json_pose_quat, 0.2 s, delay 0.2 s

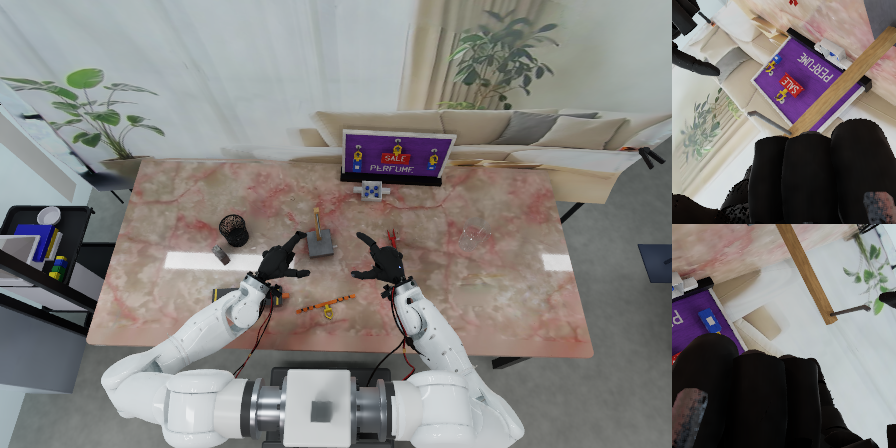R 425 -96 186, 15 97 -20, -98 13 -13, 88, tips -46 -95 198, -33 -216 196, -26 -133 97, -14 -131 88, 7 -125 77. L 421 72 185, 11 -93 -35, 99 9 7, 91, tips -94 90 187, -71 205 187, -41 124 94, -31 125 85, -12 122 85. Camera -35 -34 1326, 45 1 -89, 2 -100 0
{"right": {"position": [0.425, -0.096, 0.186], "rotation": [0.506, -0.542, 0.554, 0.378], "gripper": 0.088, "thumb": [-0.046, -0.095, 0.198], "index": [-0.033, -0.216, 0.196], "middle": [-0.026, -0.133, 0.097], "ring": [-0.014, -0.131, 0.088], "little": [0.007, -0.125, 0.077]}, "left": {"position": [0.421, 0.072, 0.185], "rotation": [0.440, 0.570, 0.592, -0.362], "gripper": 0.091, "thumb": [-0.094, 0.090, 0.187], "index": [-0.071, 0.205, 0.187], "middle": [-0.041, 0.124, 0.094], "ring": [-0.031, 0.125, 0.085], "little": [-0.012, 0.122, 0.085]}}

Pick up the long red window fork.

{"right": {"position": [0.413, -0.124, 0.172], "rotation": [0.510, -0.486, 0.622, 0.341], "gripper": 0.035, "thumb": [-0.009, -0.129, 0.194], "index": [0.004, -0.175, 0.190]}}
